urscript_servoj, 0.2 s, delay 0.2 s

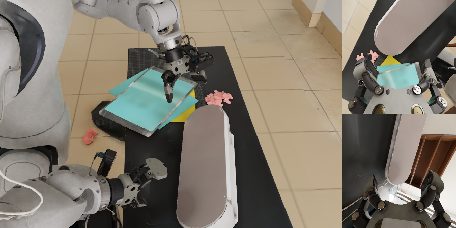R joints -94 -3 28 -128 -134 26 38, 277 -257 125, 84 30 -46, 43 15 89, 119. L joints 43 -61 -36 -103 41 -7 -68, 417 14 170, 26 -47 -85, -88 -48 0, 120. Camera 220 -718 808, 14 71 -69, 98 -19 0
servoj([-1.6331, -0.0596, 0.4936, -2.2271, -2.3336, 0.4572, 0.6698]) # right
rq_move(3) # right
servoj([0.7535, -1.0698, -0.6330, -1.7962, 0.7150, -0.1309, -1.1940]) # left
rq_move(2) # left

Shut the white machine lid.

halt
